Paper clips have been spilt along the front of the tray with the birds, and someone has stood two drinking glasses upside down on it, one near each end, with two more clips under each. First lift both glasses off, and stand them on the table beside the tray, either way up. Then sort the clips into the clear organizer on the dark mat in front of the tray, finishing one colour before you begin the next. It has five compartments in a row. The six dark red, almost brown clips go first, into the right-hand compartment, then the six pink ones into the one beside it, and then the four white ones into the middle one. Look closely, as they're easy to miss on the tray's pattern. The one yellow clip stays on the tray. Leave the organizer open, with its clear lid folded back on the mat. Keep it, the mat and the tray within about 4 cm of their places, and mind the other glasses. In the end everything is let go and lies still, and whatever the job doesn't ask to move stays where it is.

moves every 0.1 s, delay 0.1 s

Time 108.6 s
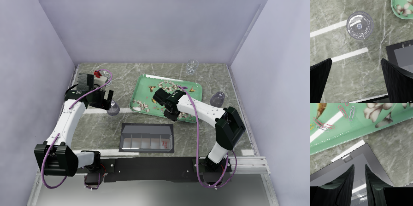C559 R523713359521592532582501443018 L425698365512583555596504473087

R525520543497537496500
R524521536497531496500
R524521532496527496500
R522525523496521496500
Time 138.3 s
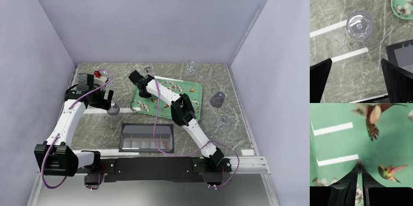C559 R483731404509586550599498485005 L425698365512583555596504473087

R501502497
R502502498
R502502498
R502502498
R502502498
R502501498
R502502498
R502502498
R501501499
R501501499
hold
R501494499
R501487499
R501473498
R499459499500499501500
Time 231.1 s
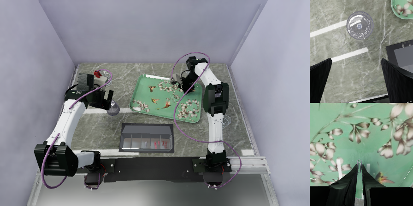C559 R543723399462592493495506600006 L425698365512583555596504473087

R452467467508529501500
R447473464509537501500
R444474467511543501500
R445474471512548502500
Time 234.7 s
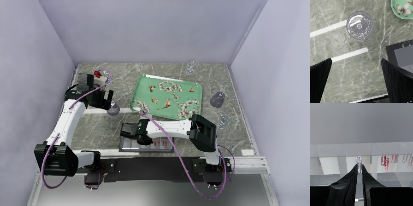C559 R485725326505592539600496498006 L425698365512583555596504473087

R500496500
R500496499
R501497499
R500497499
R500497500
R499497500
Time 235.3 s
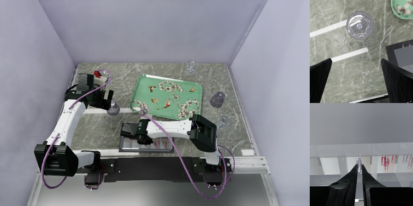C559 R485725327504592539600496498006 L425698365512583555596504473087

hold
hold
hold
R500499500499500500514
R500498500499500500510
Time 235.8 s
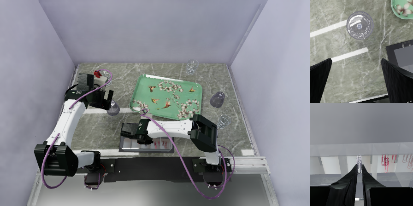C559 R485725327504592539600497498007 L425698365512583555596504473087

R500493500499500500508
R500489500
R499474500
R499461500
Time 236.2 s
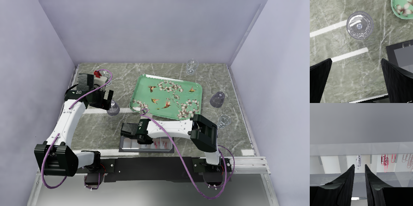C559 R485724327504592539600497498017 L425698365512583555596504473087

R506454503
R515454505500500499500
R533462512501499497500
R545469517501498496500
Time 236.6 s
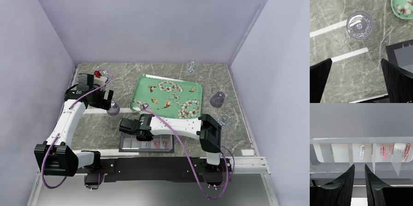C559 R484710327500591540600501499017 L425698365512583555596504473087

R560474527503498496500
R572479532504497495500
R577481534505495495500
R575481535506493495500
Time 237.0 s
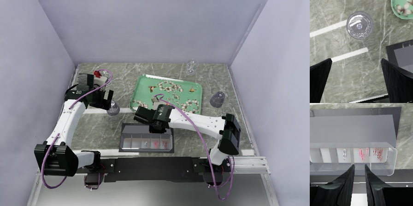C559 R502700334499590543600502498017 L425698365512583555596504473087

R572482536507492495500
R568482537507491496500
R563484536506490496500
R559485534505489496500
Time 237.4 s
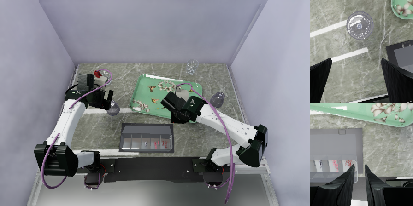C559 R527691345501587550600500498017 L425698365512583555596504473087

R550488530503488497500
R544490528502487498500
R536492525501487499500
R531493524501488500500
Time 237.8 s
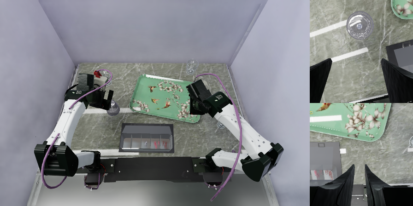C559 R547685354502584555600498499017 L425698365512583555596504473087

R524493523501488500500
R519491523501489501500
R513489523502490502500
R509488523503491503500
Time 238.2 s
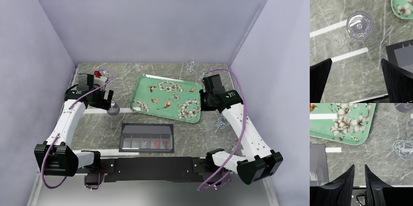C559 R559683358502584554600495503017 L425698365512583555596504473087

R503493520502493503500
R500496517501494503500
R495497516501494503500
R494497515502495503500
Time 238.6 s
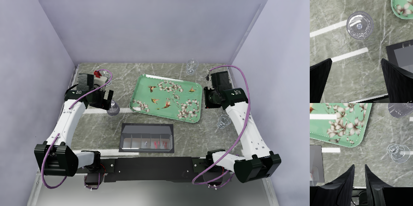C559 R563682360500584554600496507017 L425698365512583555596504473087

R494497514502496503500
R494498513502497503500
R495498513502498503500
R495498513502498503500
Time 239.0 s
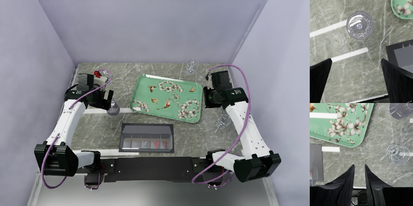C559 R562681360499584554600496509017 L425698365512583555596504473087

R495498513502499503500
R496497510502499502500
R497497506
R499498502
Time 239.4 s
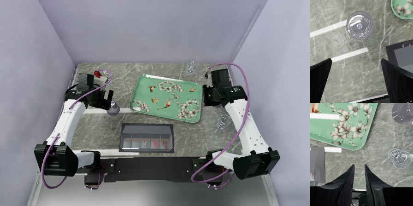C559 R561681363496584555599498510017 L425698365512583555596504473087

hold
hold
hold
hold
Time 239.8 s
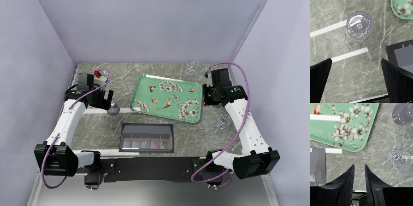C559 R561681364495583556599498510017 L425698365512583555596504473087

hold
hold
hold
hold
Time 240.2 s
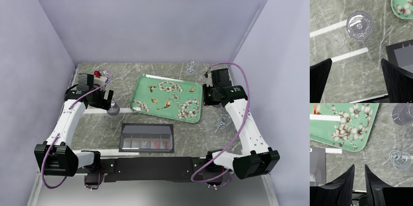C559 R561681364495583556599498510017 L425698365512583555596504473087

hold
hold
hold
hold
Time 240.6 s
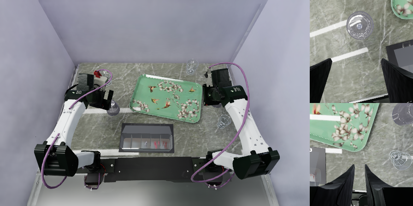C559 R561681364495583556599498510017 L425698365512583555596504473087

hold
hold
hold
hold
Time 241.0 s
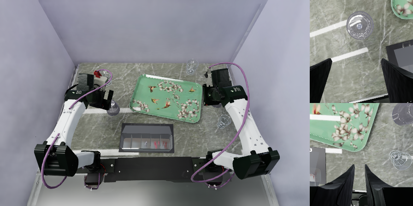C559 R561681364495583556599498510017 L425698365512583555596504473087

done
